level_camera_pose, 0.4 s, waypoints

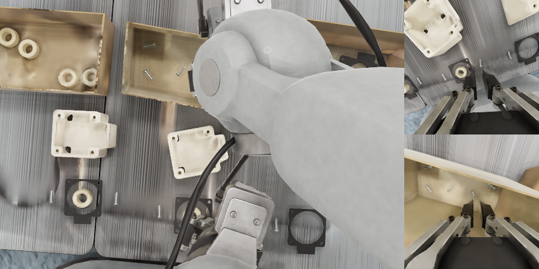R 27 651 84, -4 100 8, 99 3 10, 14. L 23 636 -110, 3 100 4, 93 -1 -36, 13. Camera 688, 0 100 2, 100 0 0
R507663271496600508599503510014 L506659223503600504593499464013

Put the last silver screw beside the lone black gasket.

R506662271496600508599504510013 L508662223501600502595500468013
